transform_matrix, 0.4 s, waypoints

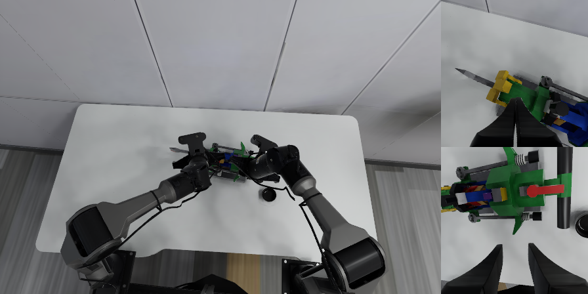R 295 -107 166, 8 33 -94, -25 -91 -34, 29. L 361 47 151, 58 10 -81, 24 -97 5, 0. Camera 58 -45 958, 38 3 -92, 5 -100 -1
right matrix: 0.966 -0.248 0.080 0.295 -0.260 -0.906 0.333 -0.107 -0.010 -0.342 -0.940 0.166; gripper: 0.029
left matrix: 0.780 0.236 0.580 0.361 0.222 -0.970 0.097 0.047 0.586 0.053 -0.809 0.151; gripper: 0.000

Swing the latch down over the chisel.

right matrix: 0.964 -0.252 0.080 0.296 -0.264 -0.906 0.331 -0.107 -0.010 -0.340 -0.940 0.165; gripper: 0.030
left matrix: 0.721 0.309 0.620 0.375 0.232 -0.951 0.204 0.052 0.653 -0.003 -0.758 0.156
